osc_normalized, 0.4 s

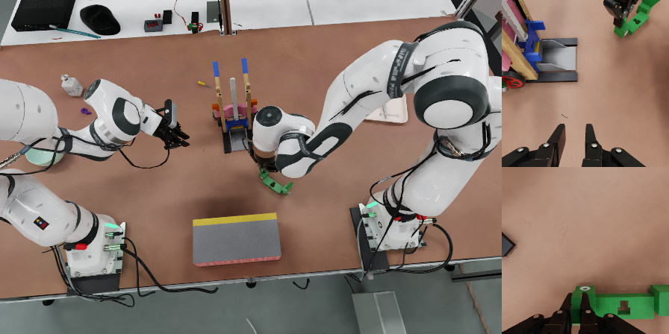R 189 -92 49, 1 1 -100, -68 -74 -1, 11. L 277 186 151, 1 -51 -86, -100 -2 1, 26. Camera -264 -18 1050, 42 -2 -91, -8 -100 -1

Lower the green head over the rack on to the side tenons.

[0.000, -0.004, 0.095, 0.000, 0.000, 0.000, 0.99, 0.000, 0.000, 0.000, 0.000, 0.000, 0.000, 0.42]
